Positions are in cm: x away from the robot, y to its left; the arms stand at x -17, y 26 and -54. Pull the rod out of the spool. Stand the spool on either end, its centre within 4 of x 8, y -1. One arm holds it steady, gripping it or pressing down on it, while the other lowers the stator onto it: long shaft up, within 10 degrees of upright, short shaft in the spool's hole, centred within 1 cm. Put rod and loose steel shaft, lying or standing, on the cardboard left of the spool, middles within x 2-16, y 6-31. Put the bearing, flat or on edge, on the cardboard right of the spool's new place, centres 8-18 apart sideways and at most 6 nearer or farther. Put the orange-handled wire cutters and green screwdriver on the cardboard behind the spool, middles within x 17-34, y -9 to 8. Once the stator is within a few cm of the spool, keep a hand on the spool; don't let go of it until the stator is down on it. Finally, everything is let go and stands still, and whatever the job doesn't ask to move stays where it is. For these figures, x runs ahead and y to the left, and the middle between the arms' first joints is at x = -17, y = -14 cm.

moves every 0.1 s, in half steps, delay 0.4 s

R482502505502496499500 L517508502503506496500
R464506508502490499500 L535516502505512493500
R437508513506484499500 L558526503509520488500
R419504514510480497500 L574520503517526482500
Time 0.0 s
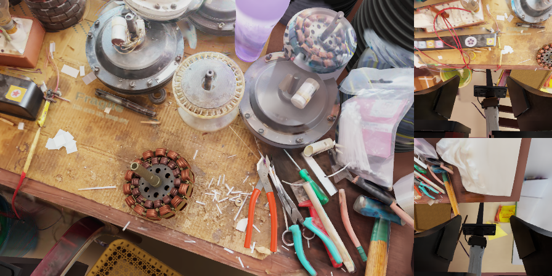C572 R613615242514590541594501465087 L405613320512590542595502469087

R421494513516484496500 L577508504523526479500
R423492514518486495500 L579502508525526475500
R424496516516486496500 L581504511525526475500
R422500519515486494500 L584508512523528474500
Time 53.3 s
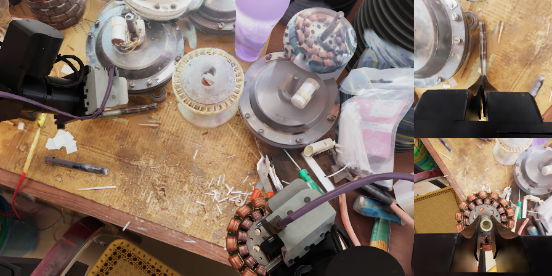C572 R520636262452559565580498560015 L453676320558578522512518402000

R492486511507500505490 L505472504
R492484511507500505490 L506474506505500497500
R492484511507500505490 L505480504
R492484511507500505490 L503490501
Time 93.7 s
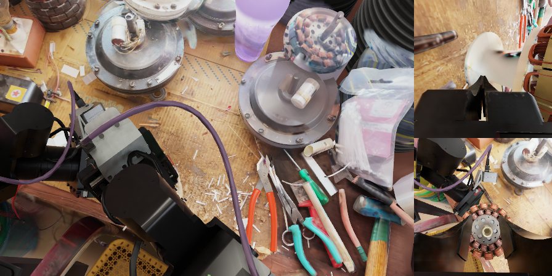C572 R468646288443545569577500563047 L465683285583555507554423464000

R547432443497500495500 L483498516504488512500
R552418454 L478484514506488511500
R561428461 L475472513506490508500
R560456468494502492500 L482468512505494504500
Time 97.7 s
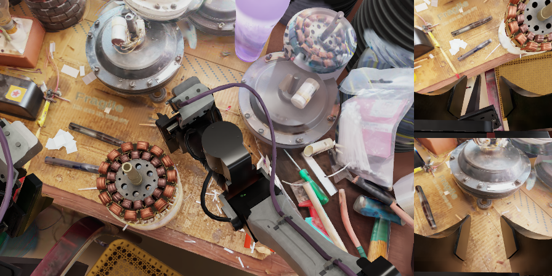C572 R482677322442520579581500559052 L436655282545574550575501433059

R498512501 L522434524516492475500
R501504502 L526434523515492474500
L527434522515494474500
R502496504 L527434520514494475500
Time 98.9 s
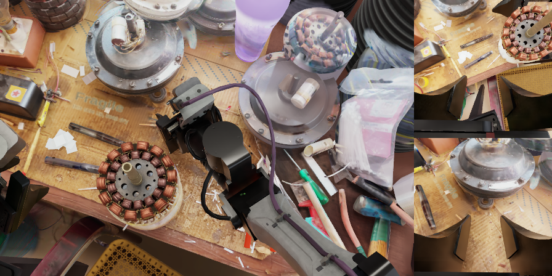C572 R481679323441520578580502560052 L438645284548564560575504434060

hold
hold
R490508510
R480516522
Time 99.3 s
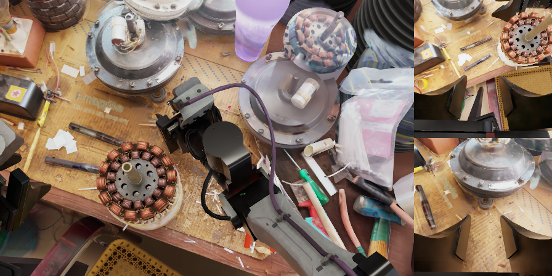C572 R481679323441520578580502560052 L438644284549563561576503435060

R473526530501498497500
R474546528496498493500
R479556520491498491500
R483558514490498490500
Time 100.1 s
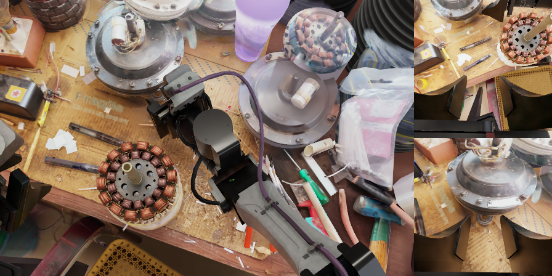C572 R476679330440514579580502560052 L439644284549562561576503435060

R495516496495498496500
R497516495495498496500
R497516495497498495500
R497514495497498495500
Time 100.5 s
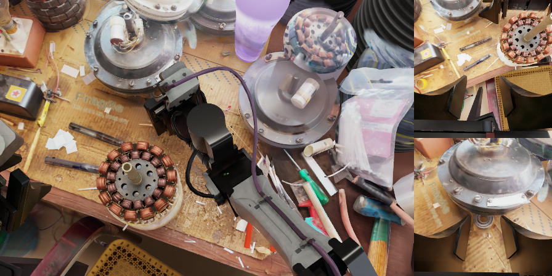C572 R475684333441517579580502560052 L439644284549562561576503435060

R498514496497498495468
R498514496497498495468
R497512495498498496480
R494512492498498496486
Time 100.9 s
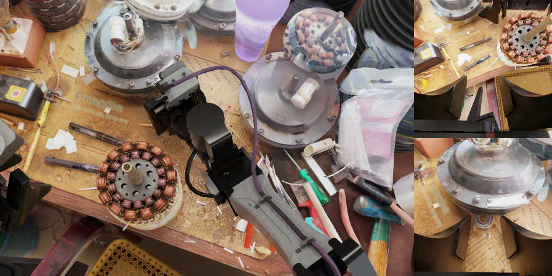C572 R475684333441518579580502560052 L439644284549562561576503435060

R494512492498498496486
R494512492498498496486
R494512492
R494512492
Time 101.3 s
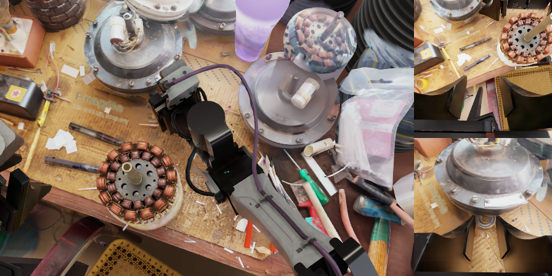C572 R475684333441518579580501560035 L439644284549562561576503435060

R503508485
R511504478
R520492466
R531478456
R541460449494500497490
R544440447
R535434456
R526426468
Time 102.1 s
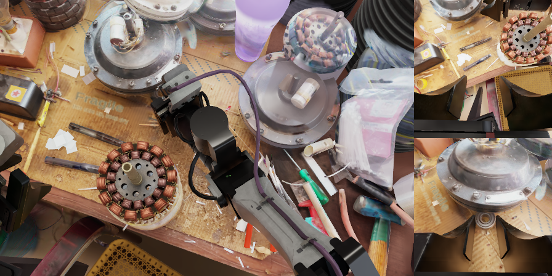C572 R476684331441517579580501560035 L439644284549562561576503435060

R514426483507500505490
R508426494510500506490
R504426498511500508490
R504428500511500508490
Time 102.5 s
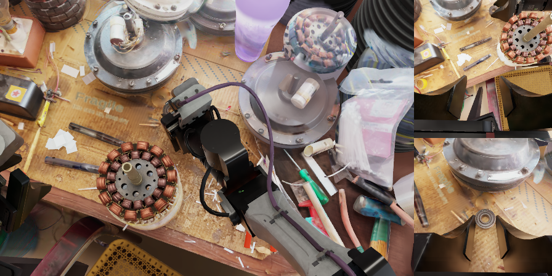C572 R482684323441524577580501561035 L439644284549562561576503435060

R504428500511502508490
R504426500511502508490
R502426504511502508490
R499434507511502508490
R499456507507502505490
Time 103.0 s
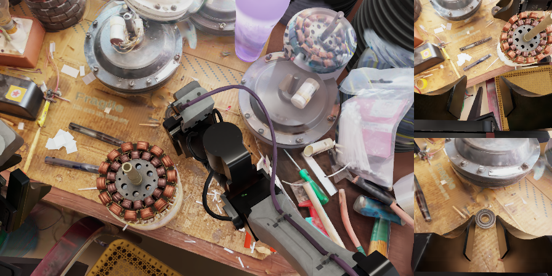C572 R483684321441526576579501561035 L439644284549563560576503435060

R502486504
R504508503
R503514501
R503514501
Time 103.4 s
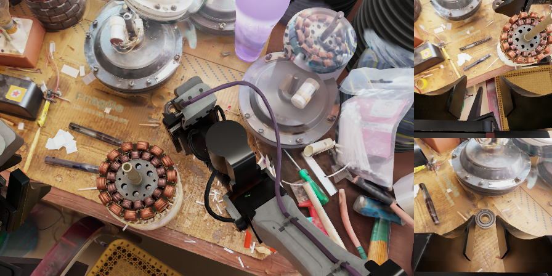C572 R483675321440521577579501561035 L439644284549563560576503435060

R503514501
R502514499
R502512499
R502512499
R502512499
R502512499
R502512499
R515508490
R530502479
R552492465
R562452462506500503490
R557410471515498510490
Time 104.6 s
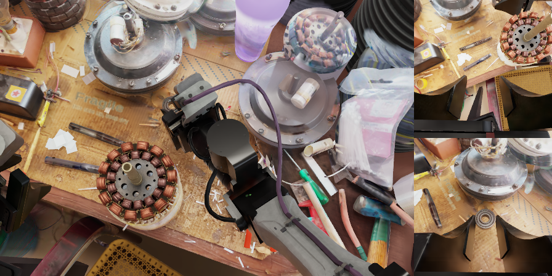C572 R483673321440520578579501561035 L439644284549563560576503435060

R549396469517496511490
R547406461516494509490
R549426451513492507490
R529446436507490501490
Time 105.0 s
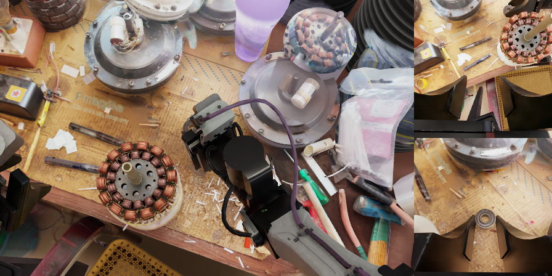C572 R493683314443530577581502559035 L439644284549563560576503435060

R512456425503488496490
R496462416499486494490
R488466440502486495490
R474482435497484490490
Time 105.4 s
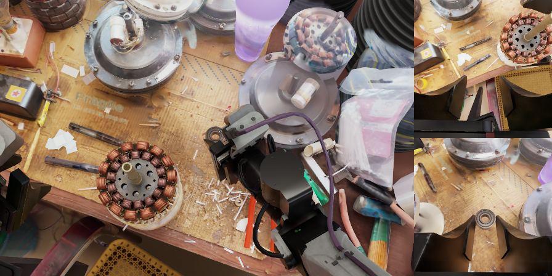C572 R503675307443527578581503558035 L439644284549563560576503435060

R468502424490484485490
R467518404482484480490
R475510427489488483490
R478510430489490483490
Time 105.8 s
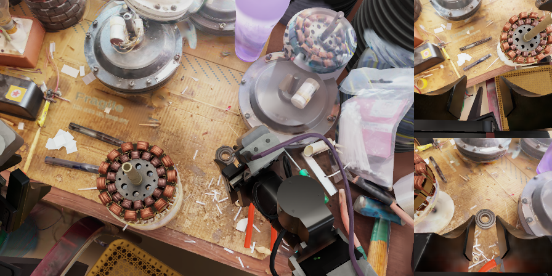C572 R506670297442528576580503560035 L439644284549563560576503435060

R487518430488494482490
R492520434488494482490
R488524440491494482490
R492528455492498486490
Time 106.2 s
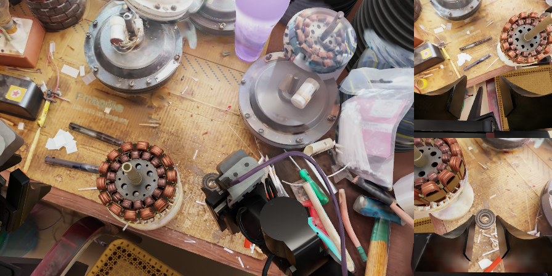C572 R500672285437536569575503566035 L439644284549563560576503435060

R495538466496500488490
R496544471498500492490
R494546480499500494490
R492548489
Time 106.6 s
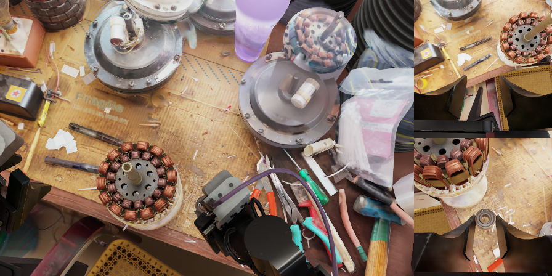C572 R498675276437544564572503569035 L439644284549563560576503435060

R492540493
R494528494
R495514496
R494512497
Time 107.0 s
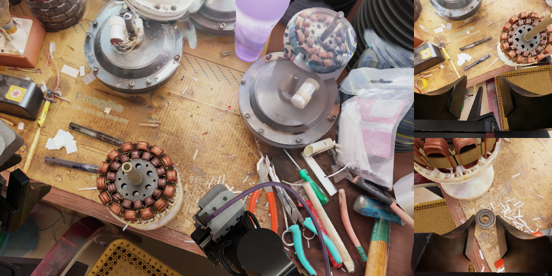C572 R497680272438547563572502570035 L439644284549563560576503435060

R495514496
R495514496
R497514495499502498516
R500512496499502498516
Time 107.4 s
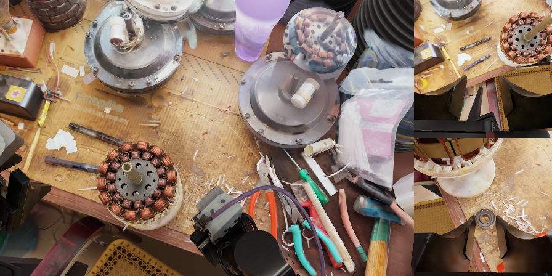C572 R497683272438547563572501569035 L439644284549563560576503435060

R501510497499502498513
R504508498
R504506498
hold
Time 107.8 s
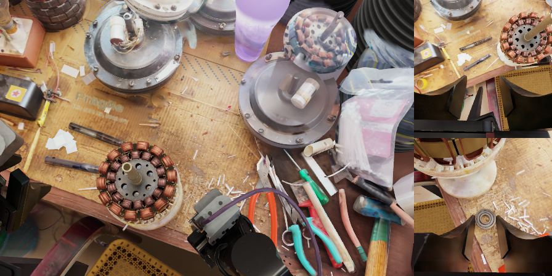C572 R496683272438546564572501569037 L439644284549563560576503435060

R505484493
R509466488
R521444484496506497500
R532422478493514499500
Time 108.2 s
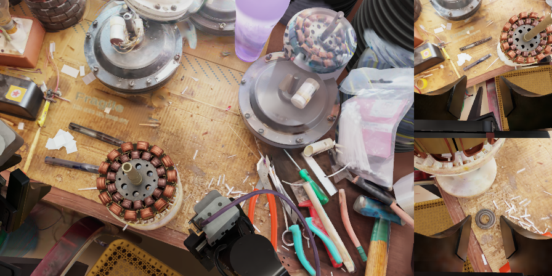C572 R496684271439547564573500569050 L439644284549563560576503435060

R536422487490528499500
R541442492485538497500
R546478496478546493493
R547490499477550492493
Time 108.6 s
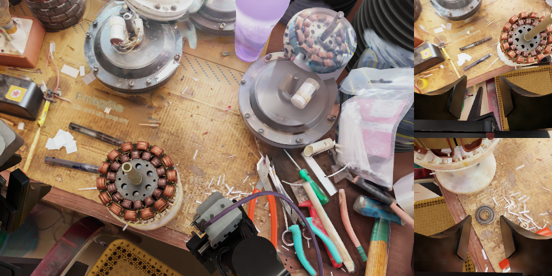C572 R498682270441548564574500568050 L439644284549563560576503435060

R545480508481554494492
R542470511482554496500
R542466511483556498495
R546468509482556496500
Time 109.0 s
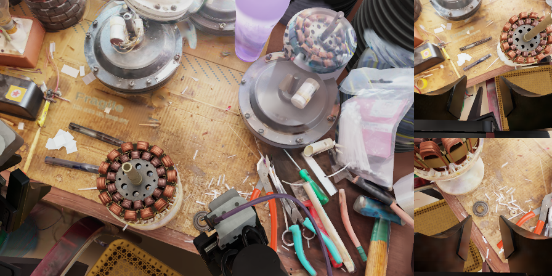C572 R503676269453553570584503554046 L439644284549563560576503435060

R550476505481556494495
R553482501480556493500
R545490499485542492500
R545500494484538491500
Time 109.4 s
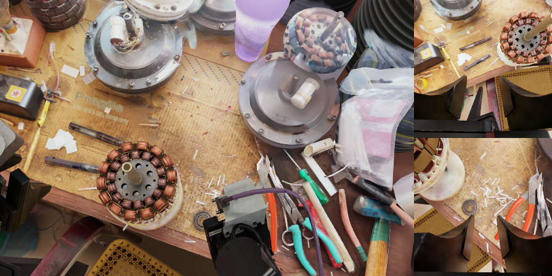C572 R507676270472560575595505531039 L439644284549563560576503435060

R544508492481534490500
R543506495481534490500
R537498496485528490500
R538498495485528490493
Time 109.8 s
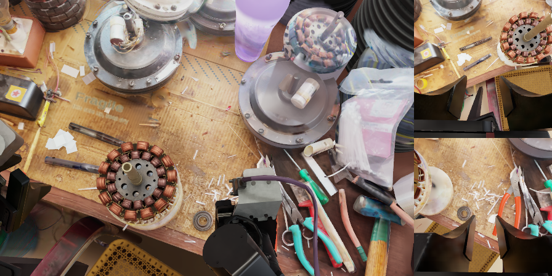C572 R511672272489565576599508508035 L439644284549563560576503435060

R541498496485528490493
R544498497485532490500
R543498495485528490500
R540498494489522488500
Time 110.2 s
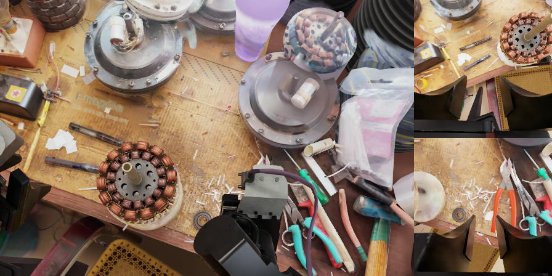C572 R513673272499569572600507495035 L439644284549563560576503435060

R536498494492514489500
R531496495493510490500
R528494496494508489500
R527494499494506489500
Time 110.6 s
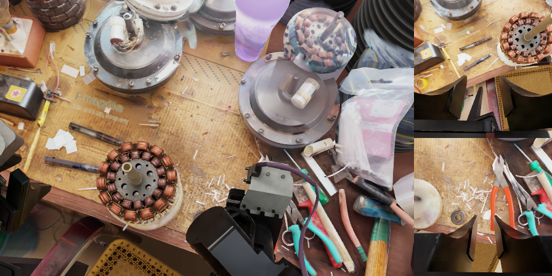C572 R515673272508572569598506483029 L439644284549563560576503435060

R522496499495504491500
R519500497496502493500
R512504493494500494500
R506502494
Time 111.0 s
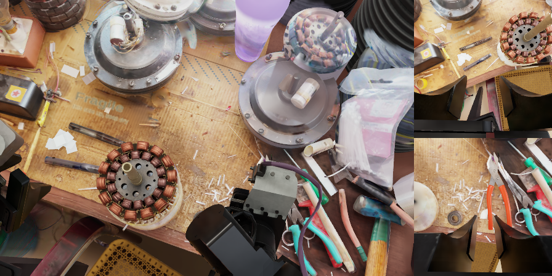C572 R517673272511573567598505479029 L439644284549563560576503435060

hold
hold
hold
hold
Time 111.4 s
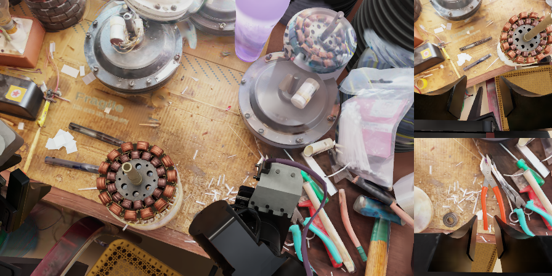C572 R519673272515574565597501477029 L439644284549563560576503435060

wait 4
R496516505
R492532511503496501500
R492548515
R492556518504494503500
R496558514
R495556512
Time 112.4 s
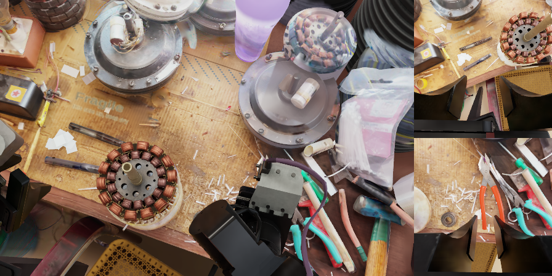C572 R520673272515575565597500477029 L439644284549563560576503435060

R494548510
R493544508
R495532503
R496524500
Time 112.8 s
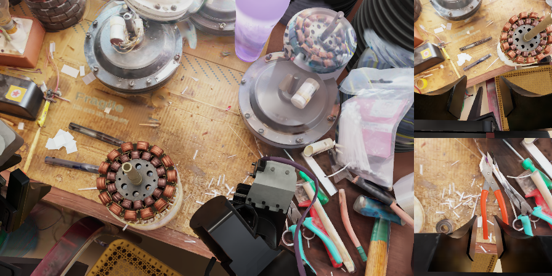C572 R519680274516574566597499478029 L439644284549563560576503435060

R495518496
R497516495
R498518492
R498518492
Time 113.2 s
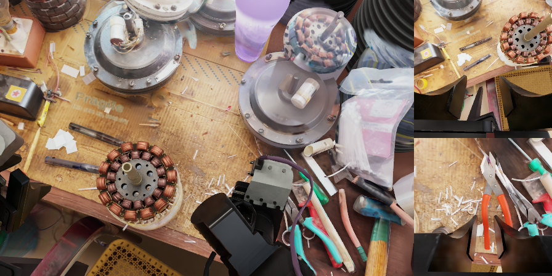C572 R519684276515573566598500478029 L439644284549563560576503435060

R498516492496496502472
R499512494496498502472
R500512491496498500487
R500512491496498500491
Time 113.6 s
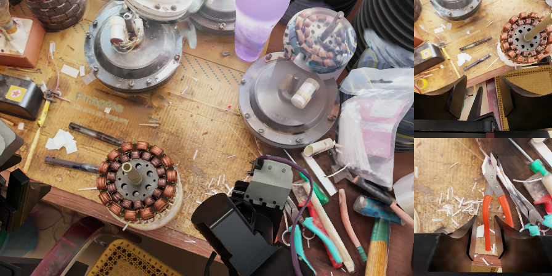C572 R519685277514573567598501478029 L439644284549563560576503435060

R500512491496498500491
R501512490496500500491
R501512490
R501512490
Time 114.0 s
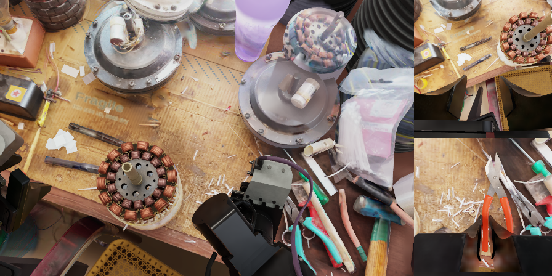C572 R519685277514572568598501479010 L439644284549563560576503435060

R494504485
R487494480496498500491
R488472482
R491452482
R491438484
R491424487
R489426492
R489430497505502504491
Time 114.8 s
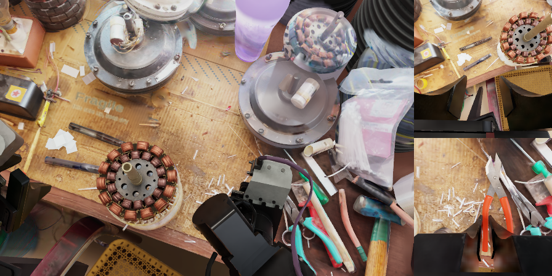C572 R519685277513573568598501479010 L439644284549563560576503435060

R486432503508502507491
R484432504509502509491
R485434506509502509491
R485434506509502509491
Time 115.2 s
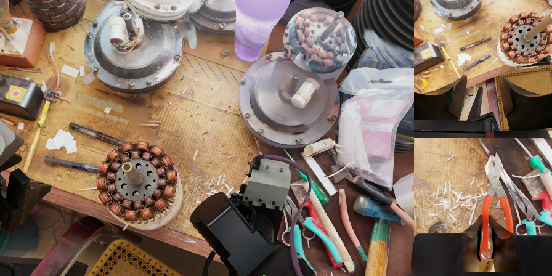C572 R519684274515576563598497481010 L439644284549563560576503435060

R484440509511502508491
R489456508510502506491
R496480505
R505500502
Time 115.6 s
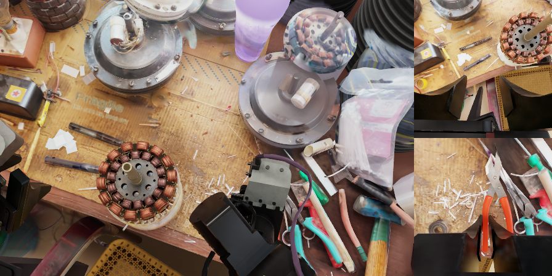C572 R519682274515577563598497481010 L439644284549563560576503435060

R508506502
R506506503
R505504504
R504504503
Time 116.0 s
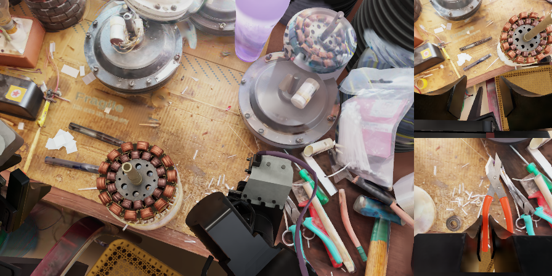C572 R517675274512574566598502481010 L439644284549563560576503435060

R504506503
R501506502
R501506502
R500506500
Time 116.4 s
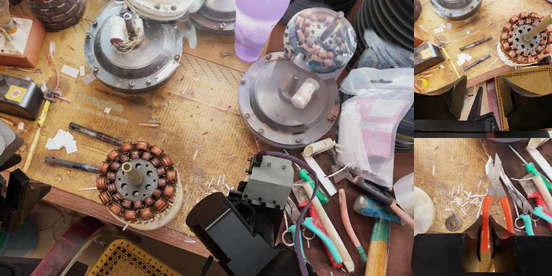C572 R517675274512574566598501480010 L439644284549563560576503435060

R500506500
R492506515500488500491
R485506531500476500491
R474506548500462500491
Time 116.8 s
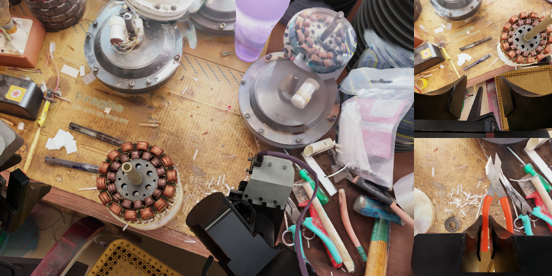C572 R517675275513574566598501480010 L439644284549563560576503435060

R462510557498452501491
R453510564498444501491
R445508563499440503491
R439504564502436504491
R438502563502434504491
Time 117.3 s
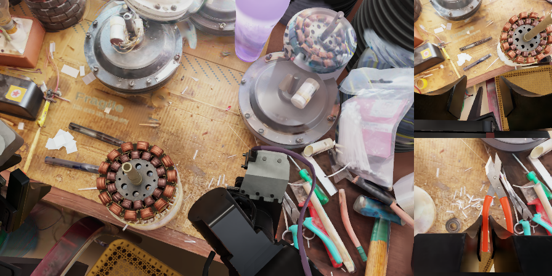C572 R516675278508573568599500488010 L439644284549563560576503435060

R439502564502434504491
R440504562502434504491
R440506562502432504491
R441508559503432505491
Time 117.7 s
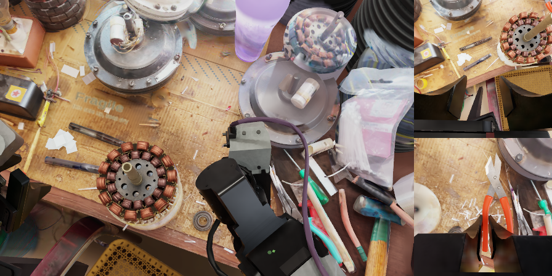C572 R513676285496574567600499508010 L439644284549563560576503435060

R443518551500438504491
R448526542500442504491
R457542525497456504491
R465554512495466503491
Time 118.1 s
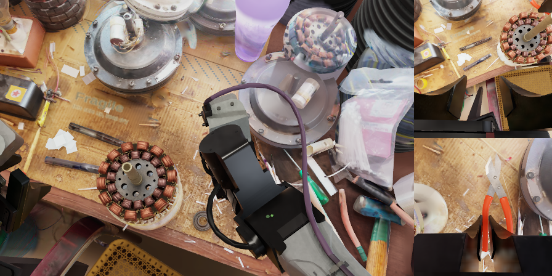C572 R506676296477574563593498536010 L439644284549563560576503435060

R471556504495476503491
R472552506497480504491
R474532507499484507491
R473512510502486508491
